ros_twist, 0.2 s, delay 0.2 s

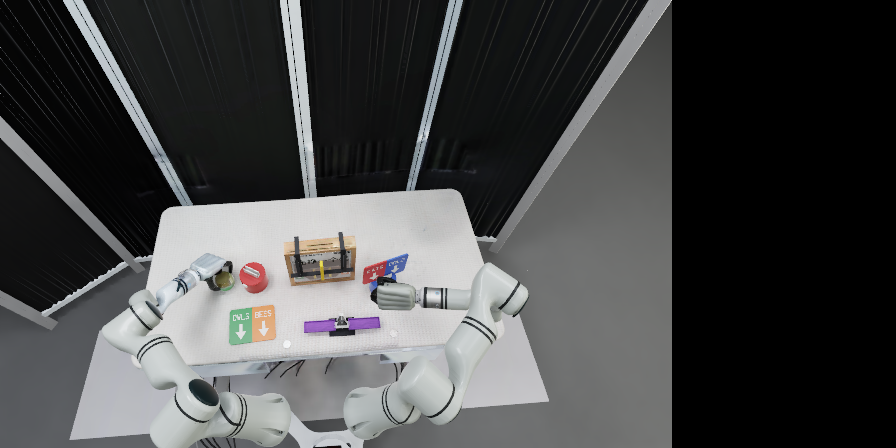R 348 -203 164, 55 11 -83, -20 98 0, 23, tips -16 97 109, -32 119 133, -29 87 77, -41 86 60, -60 81 54. L 470 322 32, -24 -43 -87, 88 -48 -1, 61, tips 21 85 123, 43 135 142, 36 84 80, 49 85 63, 64 81 53. Camera -121 -46 1233, 55 -2 -83, -6 -100 -1

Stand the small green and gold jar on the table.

right_twist: {linear: {x: 0.000, y: 0.000, z: 0.000}, angular: {x: 0.00, y: 0.00, z: 0.00}}
right_gripper: {position: 0.028}
right_thumb: {thumb_x: 0.000, thumb_y: 0.000, thumb_z: 0.000}
right_index: {index_x: 0.000, index_y: 0.005, index_z: 0.001}
right_middle: {middle_x: 0.000, middle_y: 0.000, middle_z: 0.000}
right_ring: {ring_x: 0.000, ring_y: 0.000, ring_z: 0.000}
right_little: {little_x: 0.000, little_y: 0.000, little_z: 0.000}
left_twist: {linear: {x: 0.000, y: 0.000, z: 0.000}, angular: {x: 0.00, y: 0.00, z: 0.00}}
left_gripper: {position: 0.022}
left_thumb: {thumb_x: 0.000, thumb_y: 0.000, thumb_z: 0.000}
left_index: {index_x: 0.000, index_y: 0.000, index_z: 0.000}
left_middle: {middle_x: 0.000, middle_y: 0.000, middle_z: 0.000}
left_ring: {ring_x: 0.000, ring_y: 0.000, ring_z: 0.000}
left_little: {little_x: 0.000, little_y: 0.000, little_z: 0.000}
